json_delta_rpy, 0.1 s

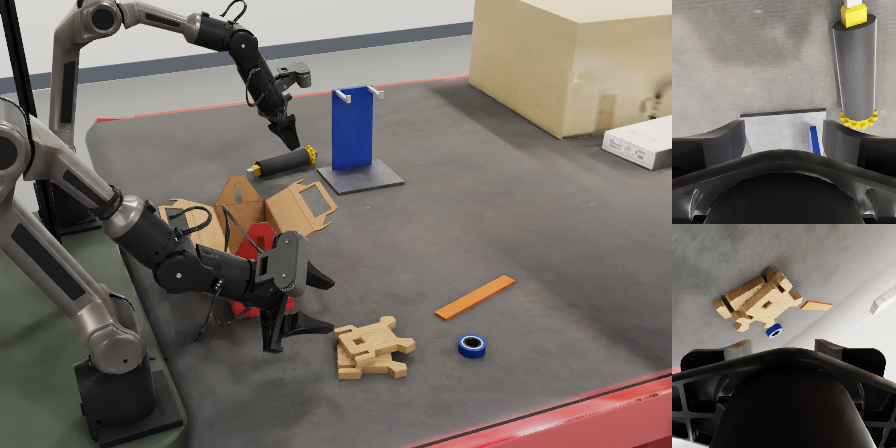R 276 -316 98, 85 -1 -53, 35 77 54, 60. L 442 255 113, 40 -6 -91, 15 99 0, 64. Camera -63 -1136 692, 35 81 -47, 92 -40 0

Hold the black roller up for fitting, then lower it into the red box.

{"right": {"grip": 0.70}, "left": {"position": {"x": 1.2, "y": 17.0, "z": -9.2}, "rotation": {"roll": -0.2, "pitch": -0.5, "yaw": 3.4}, "grip": 0.76}}
